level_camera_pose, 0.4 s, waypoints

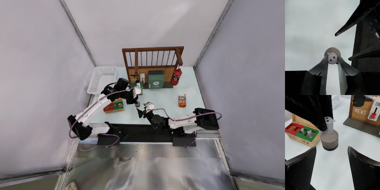R -27 755 335, -58 0 82, 82 4 58, 62. L -60 717 366, 74 67 8, 12 -1 -99, 19. Camera 961, -2 86 50, 100 2 0
R493689334442500582582504558062 L485679341574567508512499401019

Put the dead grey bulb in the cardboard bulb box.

R497692332445502584584502555063 L469683344570568523531499405000
